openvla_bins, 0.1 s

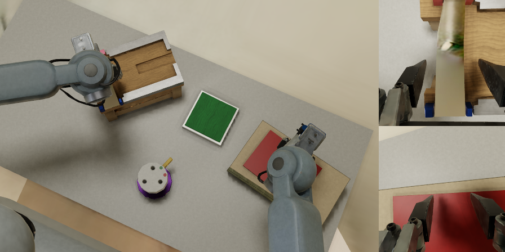R 280 59 1258, 25 -9 96, 78 60 -15, 45. L -228 -124 1282, -9 -5 99, 94 -33 7, 60. Camera 1380, 0 -24 -97

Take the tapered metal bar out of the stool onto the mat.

128 128 128 128 128 128 115 128 128 130 129 128 128 107
